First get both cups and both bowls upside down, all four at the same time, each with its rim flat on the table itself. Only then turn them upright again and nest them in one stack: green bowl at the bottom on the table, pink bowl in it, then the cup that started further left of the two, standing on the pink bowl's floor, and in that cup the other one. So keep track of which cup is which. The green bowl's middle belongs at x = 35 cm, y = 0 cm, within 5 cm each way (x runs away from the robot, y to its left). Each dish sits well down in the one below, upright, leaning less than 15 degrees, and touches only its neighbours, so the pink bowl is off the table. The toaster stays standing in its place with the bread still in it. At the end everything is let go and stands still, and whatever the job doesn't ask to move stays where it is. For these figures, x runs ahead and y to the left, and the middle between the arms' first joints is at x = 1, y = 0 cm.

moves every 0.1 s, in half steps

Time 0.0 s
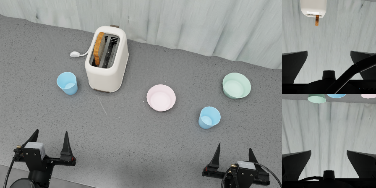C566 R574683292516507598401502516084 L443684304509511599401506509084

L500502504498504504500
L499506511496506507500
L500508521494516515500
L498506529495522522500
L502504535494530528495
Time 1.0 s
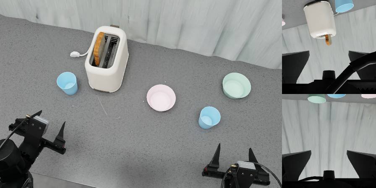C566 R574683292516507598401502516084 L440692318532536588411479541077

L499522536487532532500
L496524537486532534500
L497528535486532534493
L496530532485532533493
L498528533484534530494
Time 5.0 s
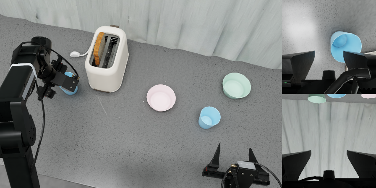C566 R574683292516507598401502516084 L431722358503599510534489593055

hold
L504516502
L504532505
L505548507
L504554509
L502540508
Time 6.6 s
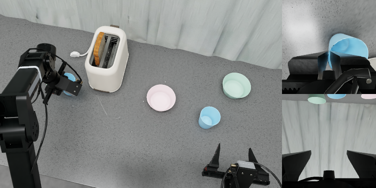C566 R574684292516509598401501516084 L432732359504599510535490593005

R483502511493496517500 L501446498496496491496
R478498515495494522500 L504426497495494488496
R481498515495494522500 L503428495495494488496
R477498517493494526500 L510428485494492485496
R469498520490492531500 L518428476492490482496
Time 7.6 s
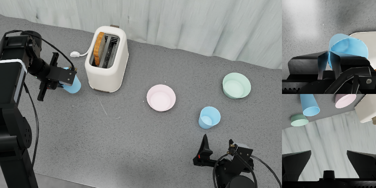C566 R563687300500530596406467510084 L440709350529596501520493598005

R469500520491492529500 L547474450489486474496
R470498518492492527500 L545474454491488475496
R470498518492492527500 L549472456491488475496
R466500520490490531500 L553472452490486472496
R470500518490490527500 L551474457492488473496
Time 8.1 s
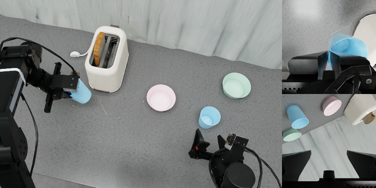C566 R557689304487537592414449508084 L450704338547588496508500600005

R470498518492490527500 L551472457492488473496
R469500520490492531500 L553470452492486473496
R470498518490492527500 L551470457491488475496
R469498520489492528500 L554472463493486471496
R465500522486490534500 L560474460490484467496
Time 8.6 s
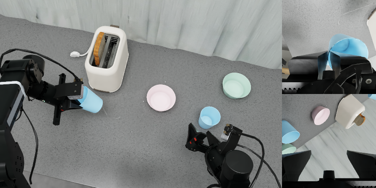C566 R550691308473542587427433510084 L461700327565576495497508600005

R473498517490492527500 L547478471494488474496
R470498518491492529500 L553482486493486471496
R464500524488490535500 L563488489489484467496
R458502527485488540500 L576488493487482461496
R456498526485488540500 L579488502488480459496
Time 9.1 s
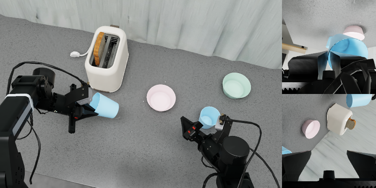C566 R543693313456542579446417514084 L475699322582558498488521597005

R456498526485488540500 L579488506488480459496
R456500526484488542500 L578488508488480459496
R456500526484488542500 L575488509490480460496
R457500525484488542500 L574486510490480460496
R458498523486488538500 L570480513491482461496
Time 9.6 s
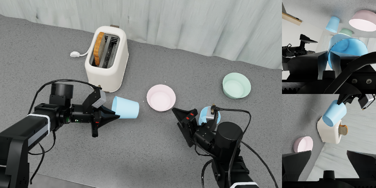C566 R533695319438536570472407523084 L492702321594532507481538590005

R463498519486488534500 L560472514494484465496
R469496515490490527500 L548472512497488471496
R475498512492492523500 L537470511497490476496
R479498509492494519500 L528470511499490481496
R482500508494494515500 L523472512500490484496
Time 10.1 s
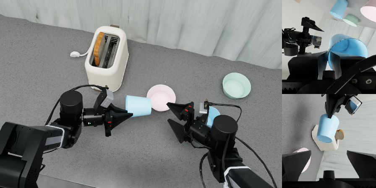C566 R528695322429529564489405530084 L501699322598514513482548586005

R483500507495494513500 L519476510501490489496
R486500504496494512500 L516480509501492489496
R489498503498496508500 L510484507502494492496
R489500503498496508500 L510484507502494492496
R489502503496496507500 L512480507504494493496
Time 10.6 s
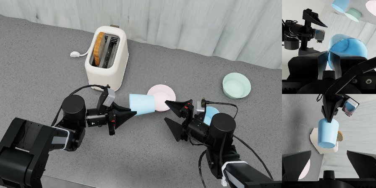C566 R526695324426525562495405532084 L504697322598508516482552584005

R487502502495494509500 L513478505504494493496
R490500501499496506500 L506482506503494495496
R494500499 L502488505504496497496
R494500499 L502492505
R495504497 L502492505505496498496
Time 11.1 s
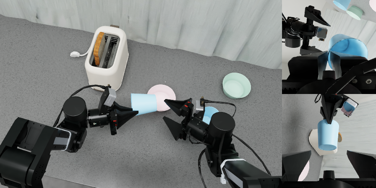C566 R525695324424523561497405533084 L505695322598506517482553583005

R495504497 L502492505505496498496
R496502498 L502492505505498498496
L501494503
L501494503
hold
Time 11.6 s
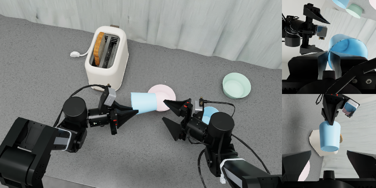C566 R525695324424523560497406533084 L506694323598505518482551584004

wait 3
R493504505
R485506510
R476506519
R472506526
R476506523
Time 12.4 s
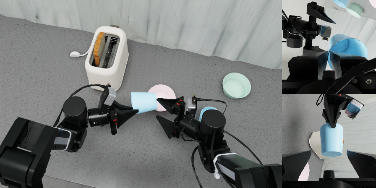C566 R519697327423523559497406533084 L506694323598505518482551584004

R484506521
R488504518
R489502517
R490502515
R492504514
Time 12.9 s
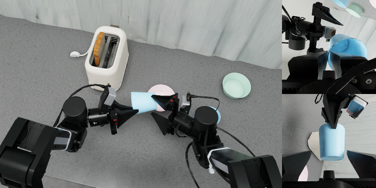C566 R516698330423523559497406533084 L506694323598505518482551584004

R492504514
R491502513
R494500511
R498500508500502500460
R502500505500502500460
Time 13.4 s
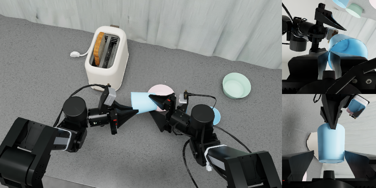C566 R514698331423522560497405532065 L506694323598506518482551584005

R503502504498502499460
R503510499496502498460
R504510500496502498460
R503508499496502498460
R503508499
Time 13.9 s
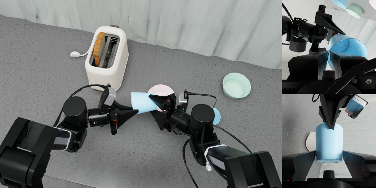C566 R514698332423522560498405532061 L506694323598506518481552584004

R503508499
R501508498
R500506500
R502504501
R502504501
R502504501
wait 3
R501500498 L500500500
R499496497 L501504503
R499496497
R499496497
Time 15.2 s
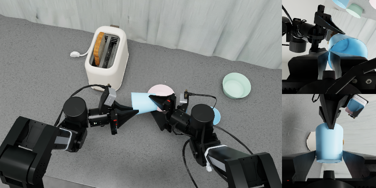C566 R514698332424523560497406533061 L506695323598505518482551584004

R496496498 L501502503497500501536
R496496498 L501502503497500501536
R496488500505496503490 L499508497495500502525
R494472503512494504490 L499512497492500502506
R494474503512494504490 L499510497492500502500
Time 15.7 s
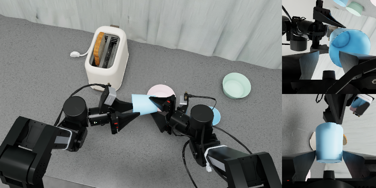C566 R514700331424526560497407536061 L506694324598505518482550585039

R496482503508496502490 L499506497495500502500
R499490502
R508496502505498498490 L486502497494498499500
R516498504507496495490 L471500495489496499500
R513504505511492488490 L451494494478494495500
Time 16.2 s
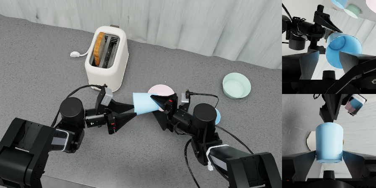C566 R516698332423524559495405531061 L502695323598506521479555581039

R506512506515486481490 L441492491470492493500
R486520504519482474490 L445490493464492492509
R473528504521478470490 L454486498459490492509
R461530504523478469490 L458488498456490492510
R460530503523478469490 L458490498455490491506
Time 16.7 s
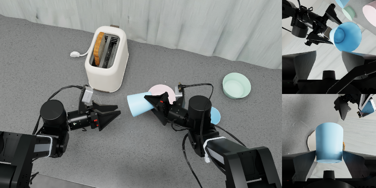C566 R511702334420530552472405512061 L489692323596507528476577560051

R461530504524478468490 L460492499453490490508
R462530507524480468490 L460490499456490490505
R464532508524480468490 L461490497456488490508
R463532505524480468490 L459490496455488491506
R465532506525480466490 L458490498455490491508
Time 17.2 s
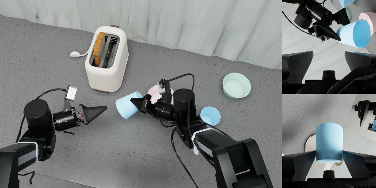C566 R502707336420540545450415487061 L479689323593512536478593528063

R463532505525478466490 L460492499453490490506
R465532506524478468490 L460490499456490490508
R465532506523480467490 L461490497456490490505
R463532505523480467490 L461490497456490490508
R463532505525480466490 L461490497456490490506
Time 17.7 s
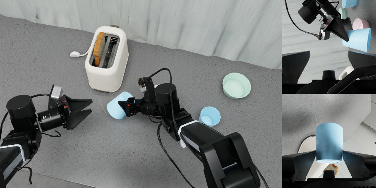C566 R493712338424551541435435461061 L469687323590518540483598493075

R465534506524478468490 L461490497457490491508
R467534507524480468490 L463490496459490492505
R467532507523480467490 L474492493470494493500
R465532506523480465490 L483492493481496494500
R465532506525478466490 L493494496491500495500
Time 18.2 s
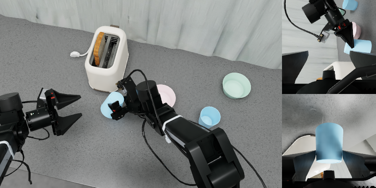C566 R484718340431561540431462438061 L462686323588525541490594467081

R466534504524478468490 L498492499
R469538503523480467490 L501494498
R473538504522482468490 L501494498
R484530500514488478490 L500494500
R493530501509492484490 L500494500
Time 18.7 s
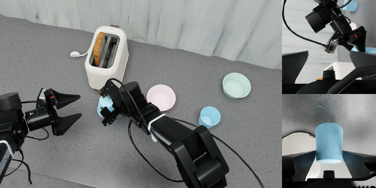C566 R477724342439567541436488424061 L462685323588524541490594466081

R496532503507494488490 L500496500
R496534500507494488490
R495528497506494489490
R495520502507494492490
R497518501506496494490
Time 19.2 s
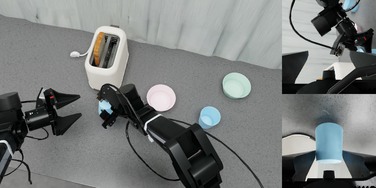C566 R477728342442570542439497421061 L462685323588524541490594467081

R498522499503498495490
R497524496501498494490
R497522496
R499514497
R499508497
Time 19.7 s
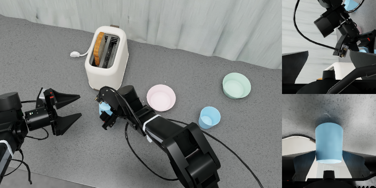C566 R477731342443570542440500420061 L462685323588524541490594467081

R499508497
R499508497
R499508497
R499506497
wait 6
R500508500
R500516500
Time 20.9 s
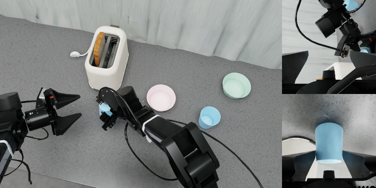C566 R477733342444571542440500420061 L462685323588524541490594467081

R499516502
R499512502
R501506503
R502508501
R503506499500500500524
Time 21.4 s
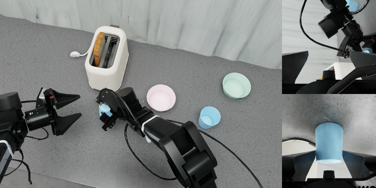C566 R476735342443571542440500420062 L462685323588524541490594467081

R503506499500500500524
R504506497500500500520
R504504497
R503504499
hold
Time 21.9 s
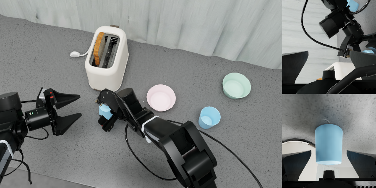C566 R476735342443571542440500420083 L462685323588524541490594467081

hold
R506488497
R513476493
R526448485497500496500
R539428478497500494500
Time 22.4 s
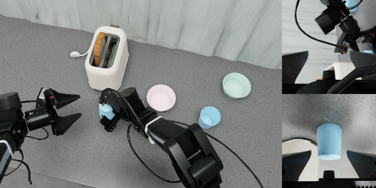C566 R480729340444572542440500420083 L462685323588524541490594467081

R555440478494502490496
R566462479491504488500
R567478482490504485500
R569486485490506485493
R573490487491506484493
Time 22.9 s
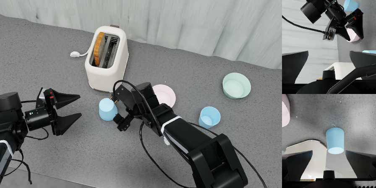C566 R495721336453579539436500423076 L462685323588524541490594467081

R580496486487506482500
R556496489491502486500
R556496489491502486493
R564494487490504485494
R580494486489506483500
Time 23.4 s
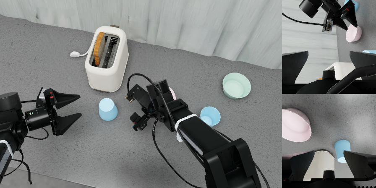C566 R511720334464587534433501426068 L462685323588524541490594467081

R556496489493504487500
R555496487491504486493
R565494485490504485493
R580492486488506484500
R555492491492502489500
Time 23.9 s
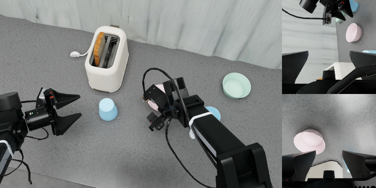C566 R526720331475593528429502430062 L462685323588524541490594467081

R551492489491502486493
R563490489490504485493
R579490488489506483500
R556490489492504489500
R552490487491502488493
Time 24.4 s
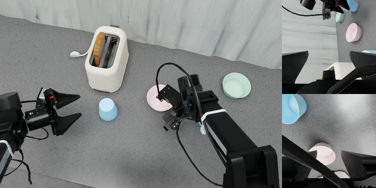C566 R540719329485596522426504433054 L462685323588524541490594467081

R563490489490502485493
R580490486489506483500
R555492487491504488500
R552494487491502488494
R556496489489502487494
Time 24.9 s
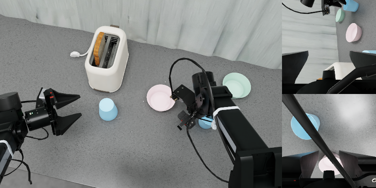C566 R555718327496599516424507435045 L462685323588524541490594467081

R561498488490504485500
R548498487491502488500
R534504491491502491500
R527510492492502493500
R524512490492502493500
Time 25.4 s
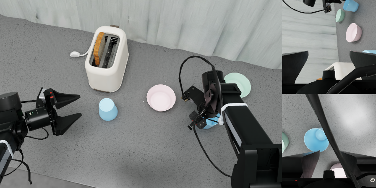C566 R565720326505599510422510438043 L462685323588524541490594467081

R520506493494500494500
R517506493496500495500
R512502495
R506506497497500496500
R502510496
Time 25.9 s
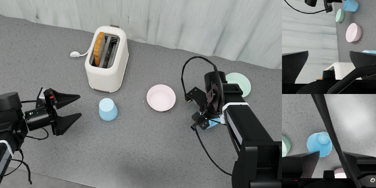C566 R568722325508599508422511438043 L462685323588524541490594467081

R502514496496500498500
R500508496
R500502496
R500498496
R498498495
R500498496
R499498497
R499498497
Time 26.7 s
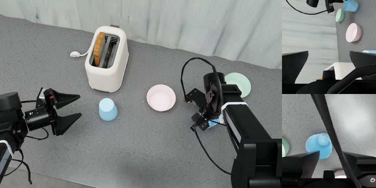C566 R568723325508599507422510438043 L462685323588524541490594467081

hold
hold
hold
hold
R497514501
R496530498
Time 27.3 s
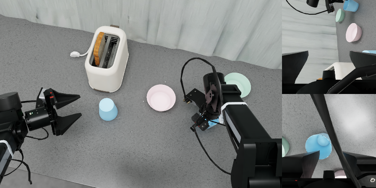C566 R568724325508599507422510438043 L462685323588524541490594467081

R500548500
R503556504
R502544505
R503528504
R504514502500500500460
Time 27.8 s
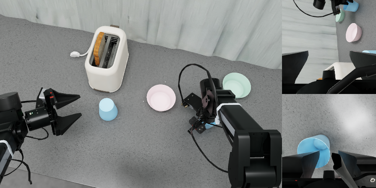C566 R568733325508599506422510438036 L462685323588524541490594467081

R503508499500500500460
R503504499500500500472
R503504499500500500492
R503504499
R503504499
R503504499
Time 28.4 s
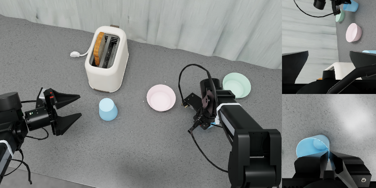C566 R568734325508599507422511438002 L462685323588524541490594467081

R501490498501500503498 L513504500
R499476497501498507498 L527508501
R495454497505498516498 L548516503
R488440501508498523498 L562520506
R486448501507498520498 L554516509
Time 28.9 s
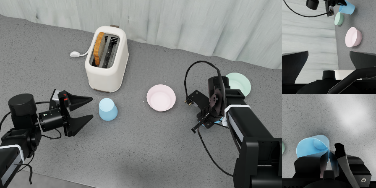C566 R568726325499600510422505438002 L472688322589523539490594467081

R478462499507498520498 L553516511
R471466498507498524498 L562522511
R467464498510498528498 L570524508
R478476499507498517498 L540512510500494500500
R468480501508498523498 L541512513500494500500
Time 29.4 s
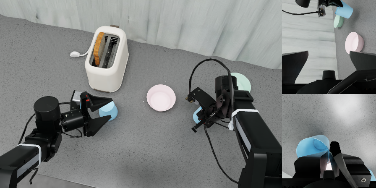C566 R562720324483597515422496438002 L485692324589524540489594467081

R455478499512498532498 L555518516
R461478501511498526498 L546514511
R459476505513500530498 L525504513
R449474502515500535498 L517504514
R440468502517498544498 L513504509
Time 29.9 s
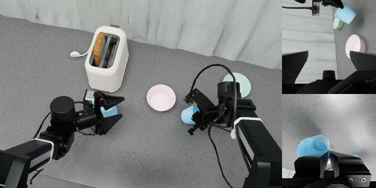C566 R552716323460589522425482436002 L494695326589524539489594467081

R437466503517498544498 L504502505
R440464502517498544498
R439462503517498544498
R437462503519498544498
R437462503518498546498
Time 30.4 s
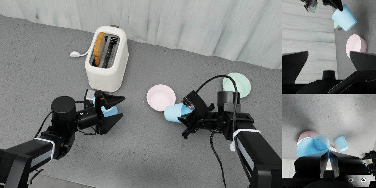C566 R539711322434568532434466433002 L494695326588524540490594467081

R437460503518498546498
R437458503519498544498
R438456501519498544498
R440456502521498545498
R442454503520498543498
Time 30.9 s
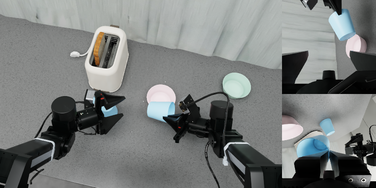C566 R525705321416538538447454428002 L494695326588524541490594467081

R448454504519496540498
R461460504516498529498
R470464504513498523498
R475466505510498519498
R478470504509498516498
